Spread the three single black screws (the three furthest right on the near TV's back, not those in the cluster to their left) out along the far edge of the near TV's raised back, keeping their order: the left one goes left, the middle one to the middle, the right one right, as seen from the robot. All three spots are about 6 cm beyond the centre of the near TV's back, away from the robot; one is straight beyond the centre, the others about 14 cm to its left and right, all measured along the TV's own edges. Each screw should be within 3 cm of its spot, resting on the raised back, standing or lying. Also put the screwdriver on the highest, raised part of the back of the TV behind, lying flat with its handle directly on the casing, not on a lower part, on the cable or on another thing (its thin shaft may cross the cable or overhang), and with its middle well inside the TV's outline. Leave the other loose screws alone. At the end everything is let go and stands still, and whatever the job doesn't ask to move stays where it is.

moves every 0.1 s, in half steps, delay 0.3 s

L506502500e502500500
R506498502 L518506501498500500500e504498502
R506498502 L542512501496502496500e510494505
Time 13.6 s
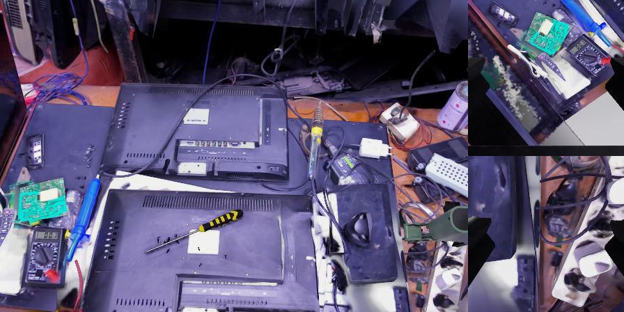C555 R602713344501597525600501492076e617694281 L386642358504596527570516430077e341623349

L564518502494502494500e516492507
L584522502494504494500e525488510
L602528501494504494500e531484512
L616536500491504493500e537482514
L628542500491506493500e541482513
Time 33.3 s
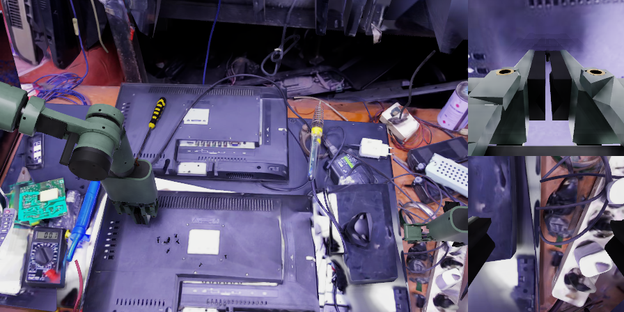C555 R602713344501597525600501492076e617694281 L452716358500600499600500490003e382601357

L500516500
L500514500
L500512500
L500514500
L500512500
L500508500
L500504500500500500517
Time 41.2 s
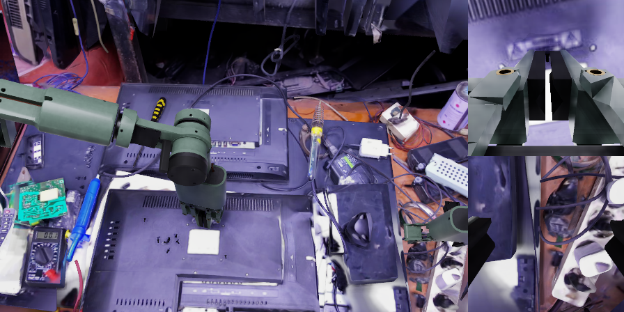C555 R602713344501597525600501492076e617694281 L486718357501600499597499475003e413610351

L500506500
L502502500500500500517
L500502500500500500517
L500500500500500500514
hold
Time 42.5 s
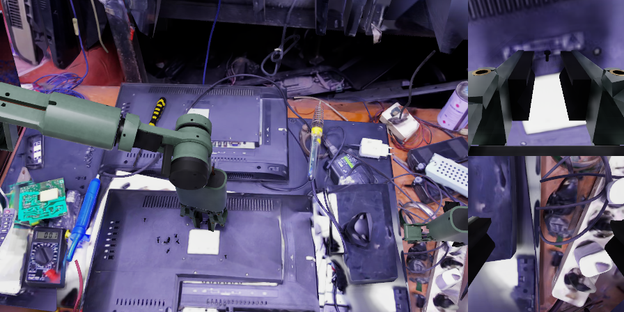C555 R602713344501597525600501492076e617694281 L486719357501600499597499475019e413611351

L500484500
L500496500
hold
hold
L504500496500498500500e502502500
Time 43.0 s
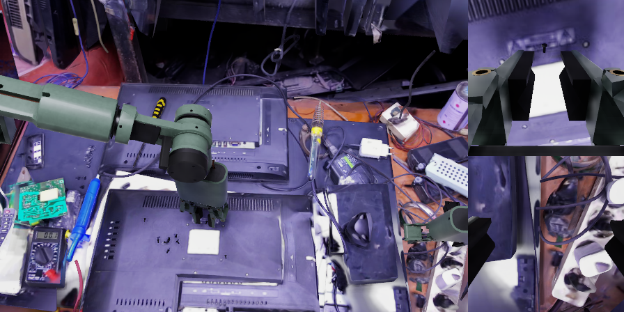C555 R602713344501597525600501492076e617694281 L486714357501600499597499475019e413608351

L511502481500490500500e510506497
L522506463500480500500e520512493
L531508450500474500500e527518490
L534508442500472500500e531522486
L534506438500472500500e533522486
L530504442500474500500e531520486
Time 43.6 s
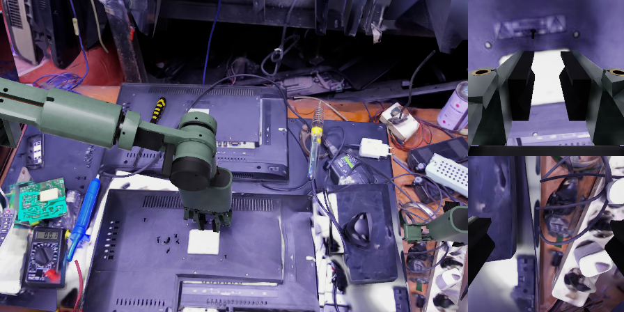C555 R602713344501597525600501492076e617694281 L490715351501600500599499490019e416610350

L525504454500478500500e523516488
L516502473500488500500e516510493
L505502490e506504498
hold
hold
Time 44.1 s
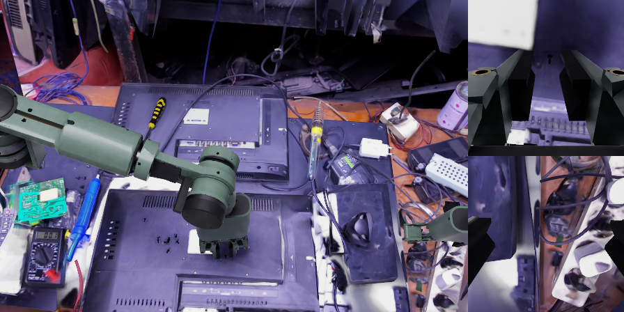C555 R602713344501597525600501492076e617694281 L497716338501600500599499511019e422614347

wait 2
L500508500
L500516500
L500514500
L500512498
L500514498
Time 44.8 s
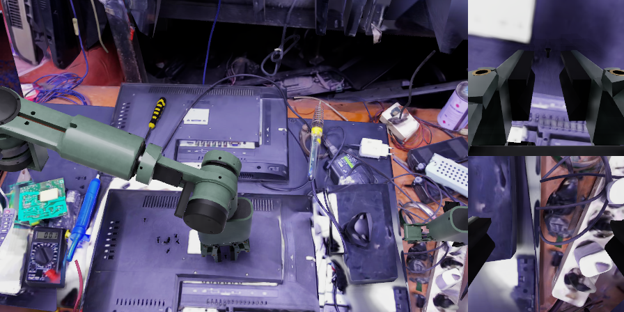C555 R602713344501597525600501492076e617694281 L497717337501600500599499511019e423615347

L500510500
L500506500
L500506500
L500504500500500500495
L500502500500500500495
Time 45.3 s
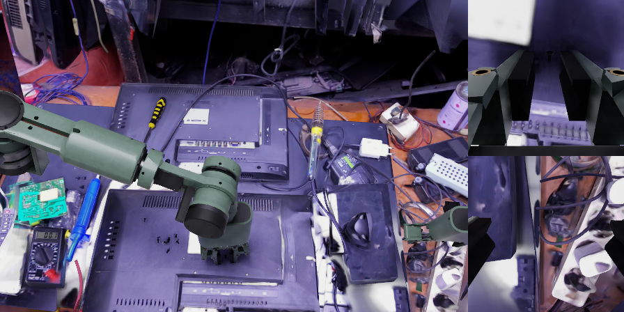C555 R602713344501597525600501492076e617694281 L497720337501600500599499511019e423617347

L500500500500500500495
L500500500500500500494
L500500500500500500495
L500500500500500500495
L500500500500500500495
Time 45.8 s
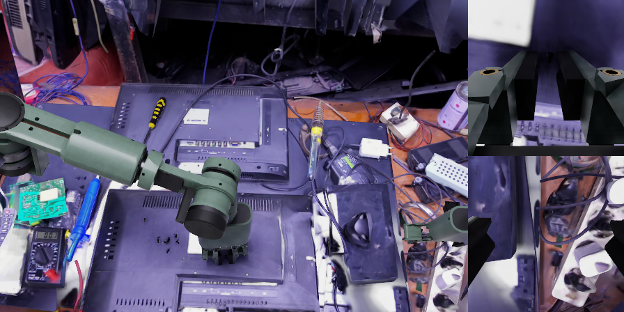C555 R602713344501597525600501492076e617694281 L497721337501600500599499511013e423617347

L500500500500500500495
L500500500500500500495
hold
hold
hold
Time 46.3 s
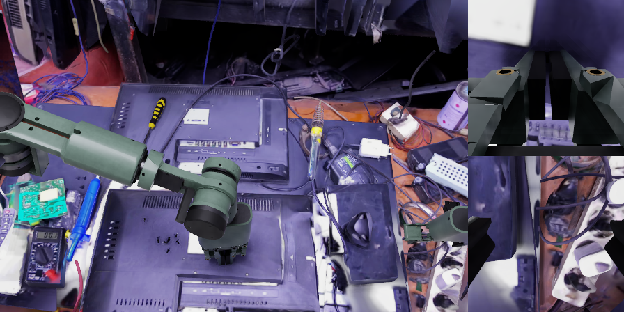C555 R602713344501597525600501492076e617694281 L497721337501600500599499511003e423617347

L500490500500500500507
L500482500
L500476500
L500472500
L500474500
L500486500
L500496500
hold
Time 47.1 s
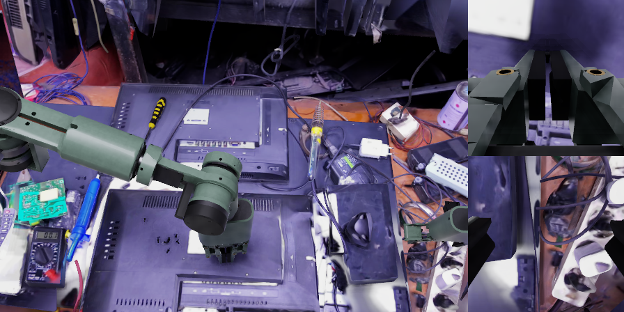C555 R602713344501597525600501492076e617694281 L497715337501600500599499511003e423615347

hold
L504500504500502500500e502502500
L517500511502510498500e508504495
L529502520506518496500e515506491
L542504529508526495500e525508486
L551504537510532497500e533512482
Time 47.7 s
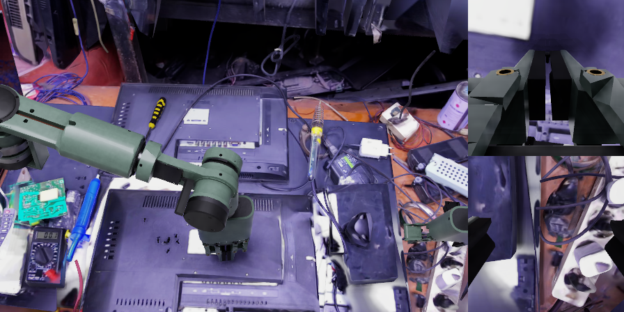C555 R602713344501597525600501492076e617694281 L498714338501600500600499508003e424614346

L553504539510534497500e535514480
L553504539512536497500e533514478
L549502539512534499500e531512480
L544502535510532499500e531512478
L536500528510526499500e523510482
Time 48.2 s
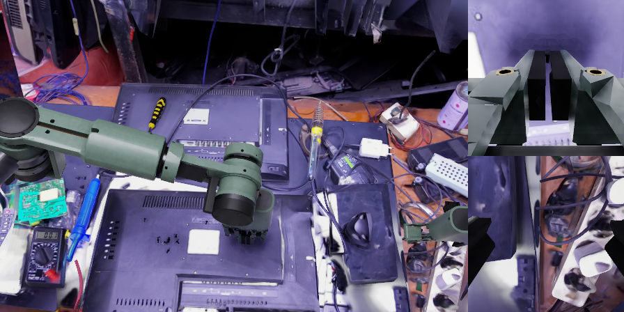C555 R602713344501597525600501492076e617694281 L511715348505599509597497478003e431617342

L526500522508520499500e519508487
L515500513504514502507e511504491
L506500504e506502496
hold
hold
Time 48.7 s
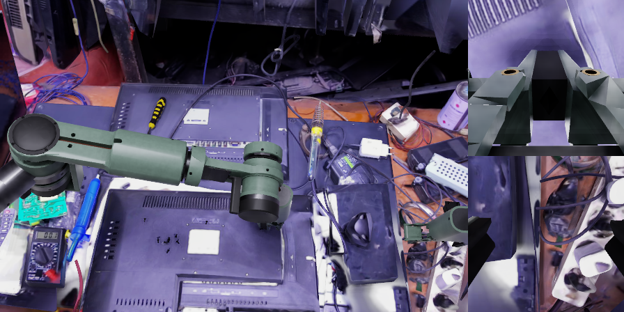C555 R602713344501597525600501492076e617694281 L519715356508599515590499456000e436619338

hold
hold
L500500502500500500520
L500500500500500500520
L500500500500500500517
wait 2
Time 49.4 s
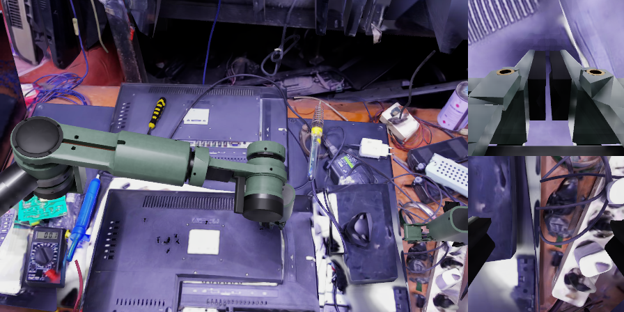C555 R602713344501597525600501492076e617694281 L520715356508599515590499456015e437619338

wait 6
Le498500502
L498502500500506500500e498500502
L496502500500514502500e500500500
L494502502498520506500e504502498
L494502502499524508500e506502496
L494502500497528508500e506502496
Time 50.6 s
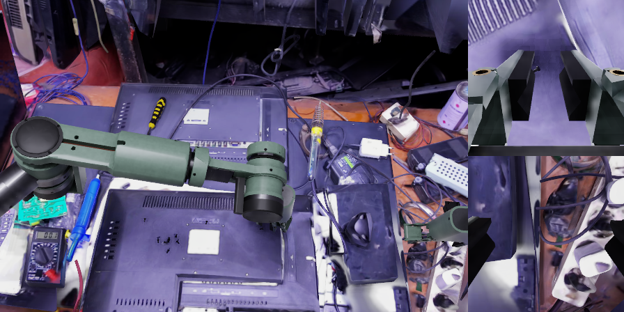C555 R602713344501597525600501492076e617694281 L520715355508599514587500451019e437619337

L494500500496534506500e502500498
L492500503496536506500e502500498
L490502501495538508500e504502496
L492502501495538508500e506502496
L494502496494538506500e506502496
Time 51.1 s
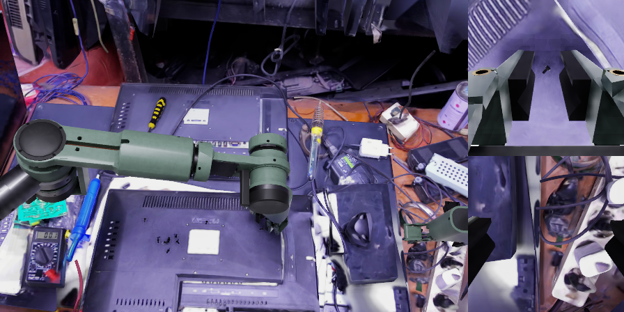C555 R602713344501597525600501492076e617694281 L518716355505599510568504427019e439620337

L494502496494538504500e502502498
L494500498494536504500e502500498
L494500496494534504500e504500496
L496500496494532502500e504502498
L496500496494526500500e502502498
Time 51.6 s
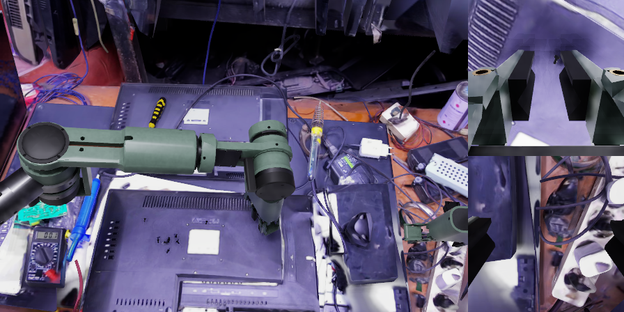C555 R602713344501597525600501492076e617694281 L515716356501600504537503407019e440620336

L498500498496520500500e502500498
L498500498496516502500e504500496
L498498500498510502500e504500498
Le498500502
hold
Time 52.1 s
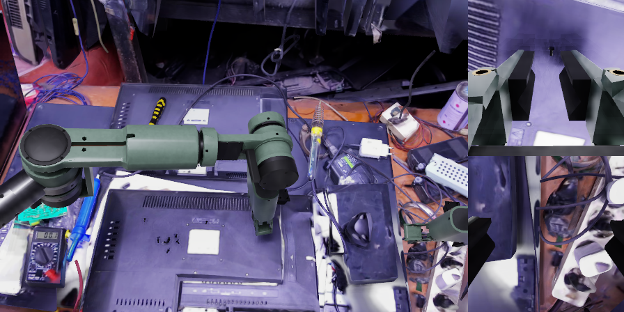C555 R602713344501597525600501492076e617694281 L515716356500600500514500401019e440620335

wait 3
L500504500
L502506498
L502506498
L500504500
L500504500
L500506498
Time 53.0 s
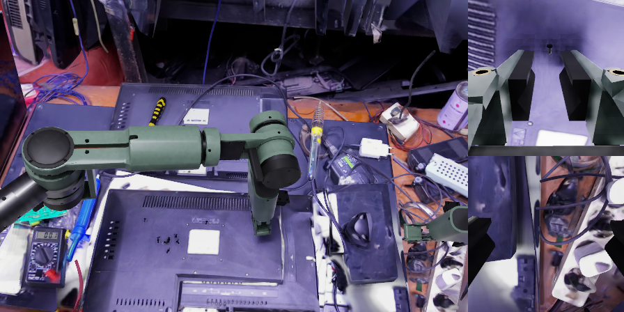C555 R602713344501597525600501492076e617694281 L515717355500600499513499401019e441621334

L500506500
L500504500e500490502
L500504500e500488502
L502504500
L500504500
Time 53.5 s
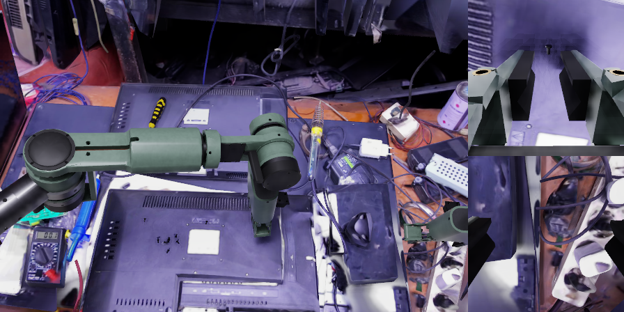C555 R602713344501597525600501492076e617694281 L514719354499600499513499401019e441621334

L500504500
L500506500
hold
hold
hold
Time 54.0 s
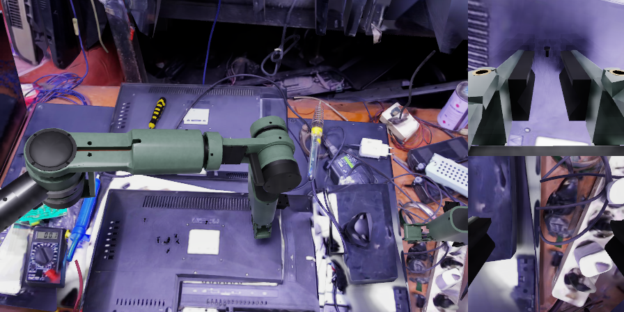C555 R602713344501597525600501492076e617694281 L515719355500600499513499401019e442620334

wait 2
L502502500
L502504500
L502506500
L502506500
L500504500500500500495
L500502500500500498495
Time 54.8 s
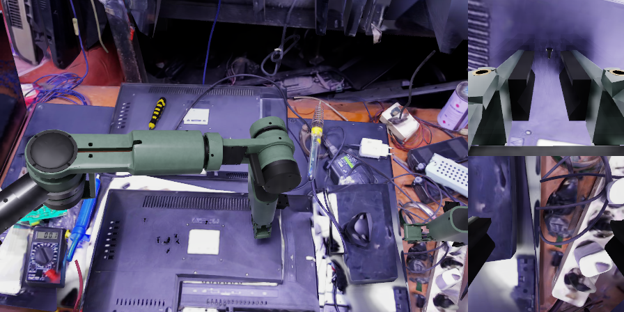C555 R602713344501597525600501492076e617694281 L515720355500600499513499401019e442621334

L500500500500500498495
L500500500500500500494
L500500500500498500495
L500500502500500500495
L500500500500500500495
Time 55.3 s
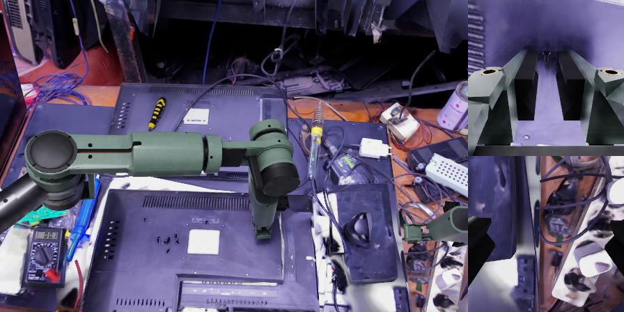C555 R602713344501597525600501492076e617694281 L515720355500600499513499401013e442621334

L500500500500500500495
hold
hold
hold
L500492500500500500507
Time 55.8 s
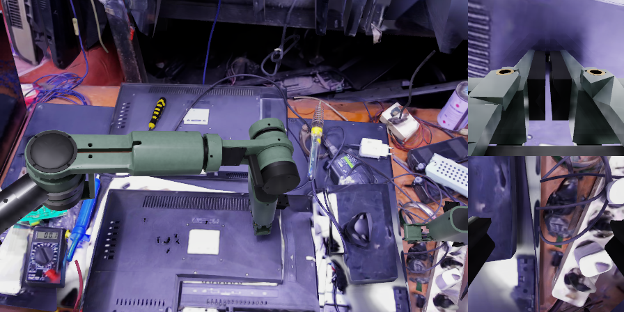C555 R602713344501597525600501492076e617694281 L515720355500600499513499401003e442621334

L500482500
L500476500
L500472500
L500472500
L500484502e502478502
L500496502e504486500
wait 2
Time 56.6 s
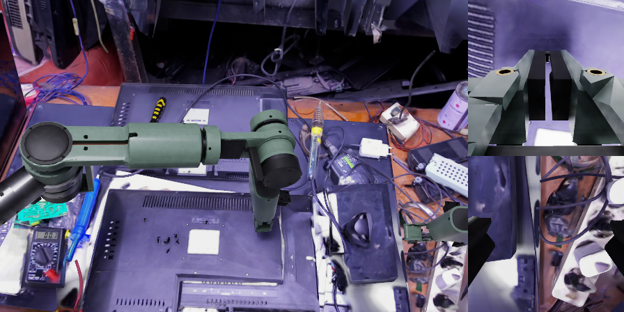C555 R602713344501597525600501492076e617694281 L515714354500600499513499401003e441618335

hold
L508504503502500494500e489506509
L523510513503500484500e466516524
L525508514503500480500e462520527
L511504507501500490500e479510515
hold
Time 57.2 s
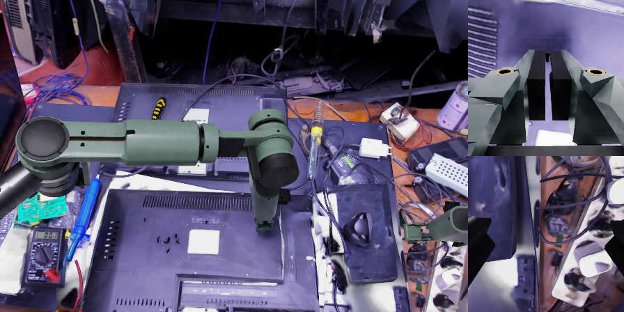C555 R602713344501597525600501492076e617694281 L517715356506600500512500401003e440617336

hold
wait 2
L502508500
L502516500
L500514498
L500514498
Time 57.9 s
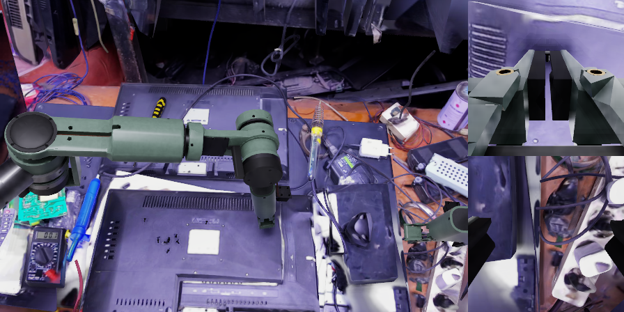C555 R602713344501597525600501492076e617694281 L519716357510599501513500401003e435619339

L500514500
L500512500
L500506500
L500502500500500500517
L502502500500500500517
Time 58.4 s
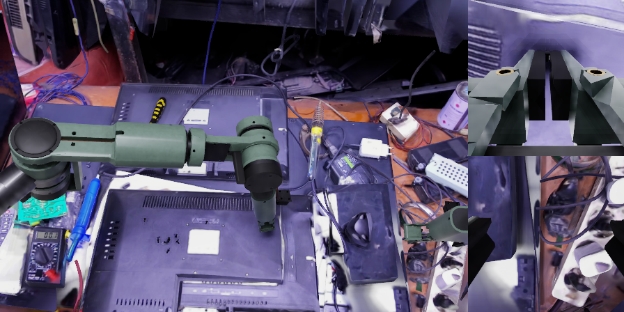C555 R602713344501597525600501492076e617694281 L519720357510599501513500401003e436621338

L500502500500500500513
hold
hold
hold
hold
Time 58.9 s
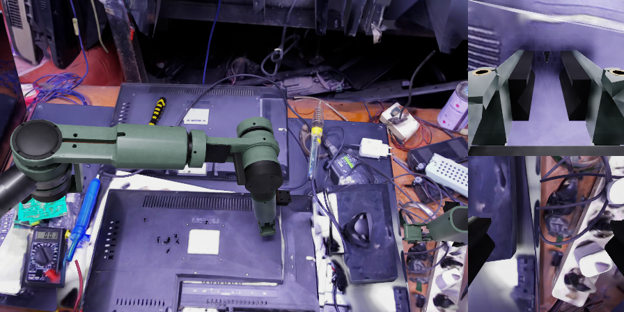C555 R602713344501597525600501492076e617694281 L519720357510599501513499401019e436621338

L500490502500500500534
L500482500500500500534
L500476500500500500525e500474502
L500472500500500500507e502470502
L500472502
L500486500
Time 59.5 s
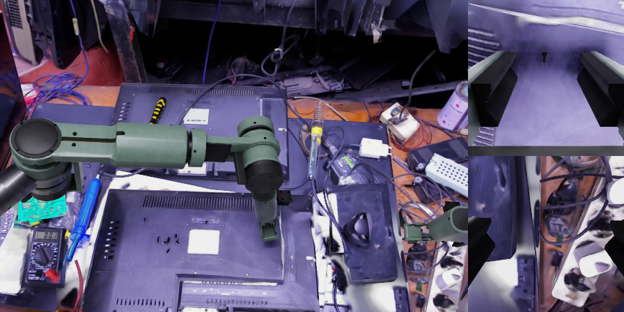C555 R602713344501597525600501492076e617694281 L519717356510599501512499401052e436620338

L500496500
hold
hold
L491488489498500502500e492504505
L478456473496502502500e471516518
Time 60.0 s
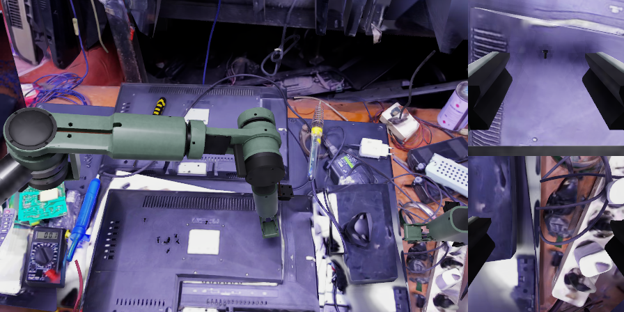C555 R602713344501597525600501492076e617694281 L519714356511599501512500401052e435617340

L470426478500500500500e454524527
L476436494e461520521
L488470503e483510509
L498494500
hold
hold
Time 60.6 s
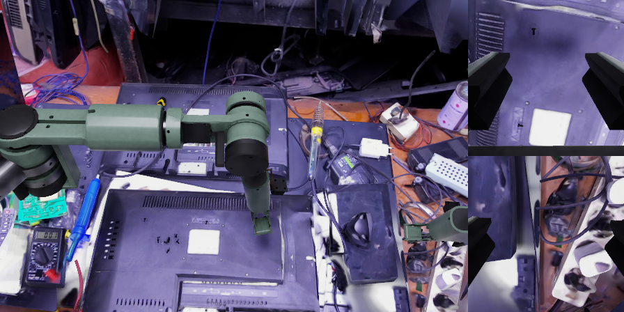C555 R602713344501597525600501492076e617694281 L514701353510599500512499401052e429619343

hold
hold
hold
hold
hold
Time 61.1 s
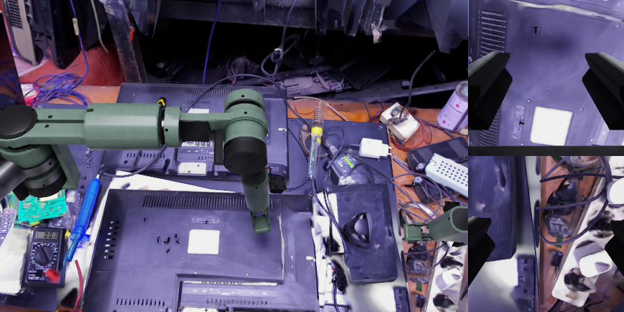C555 R602713344501597525600501492076e617694281 L514701353510599500512499401052e429620343

hold
hold
hold
hold
hold
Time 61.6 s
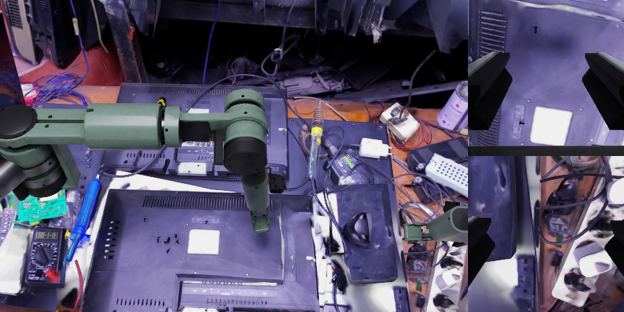C555 R602713344501597525600501492076e617694281 L514701353510599500512499401052e429620343

hold
hold
hold
hold
hold
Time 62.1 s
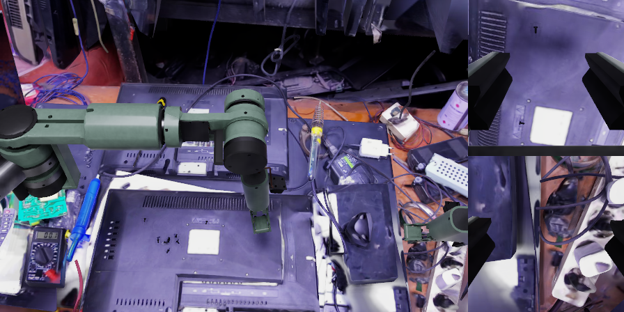C555 R602713344501597525600501492076e617694281 L514701353510599500512499401052e429620343

done
